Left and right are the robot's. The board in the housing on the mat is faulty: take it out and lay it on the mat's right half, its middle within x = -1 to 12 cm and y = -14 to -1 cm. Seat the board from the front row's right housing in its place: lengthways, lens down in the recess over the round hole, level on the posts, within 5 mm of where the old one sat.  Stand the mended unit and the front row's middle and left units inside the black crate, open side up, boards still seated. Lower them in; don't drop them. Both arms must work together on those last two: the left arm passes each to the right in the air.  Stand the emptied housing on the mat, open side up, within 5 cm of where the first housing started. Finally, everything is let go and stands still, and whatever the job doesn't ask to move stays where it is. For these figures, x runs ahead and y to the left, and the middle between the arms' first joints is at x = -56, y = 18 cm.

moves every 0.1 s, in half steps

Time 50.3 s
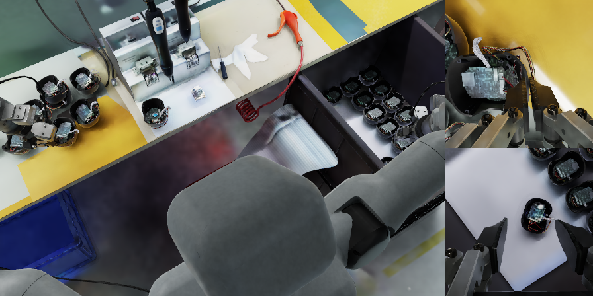C562 R648804417500597526600502495048e626652352 L388765387522597513483517403004e394669292

R470408492500476500489 L506432490
R472402500501476498485 L523428497
R464428495500480500491 L537444501
R465448489499484502495 L543464497
R462448494500484500494 L556476495
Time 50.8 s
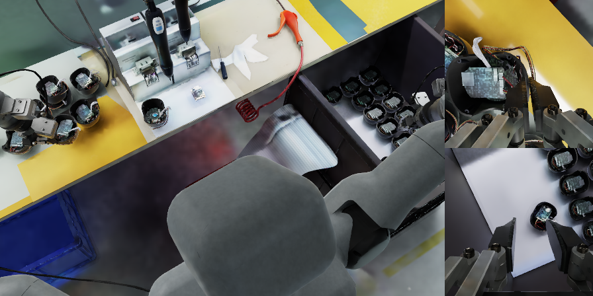C562 R640784416496597526599501513032e617636350 L394754384521597512484516403004e393662286

R457448494500482500495 L569486494
R447450495501480503493 L579492491
R442452496502480501500 L578494490
R438458496500480500495 L576494489
R431462495499478502500 L574496488
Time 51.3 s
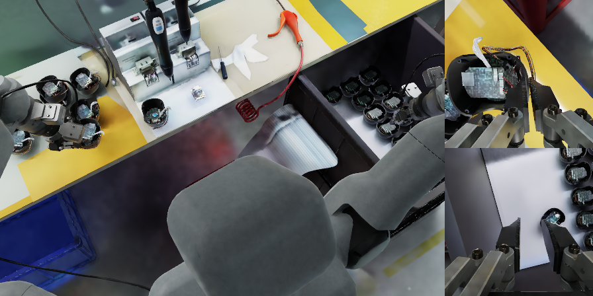C562 R628772414492597524595501530023e610625347 L412754380521597513484516403004e392658282

R430468494499480502500 L574496488
R430470494502480501500 L576496489
R425474493502480501500 L576494489
R426478492499480502500 L578492490
R425482493499480502500 L578492492
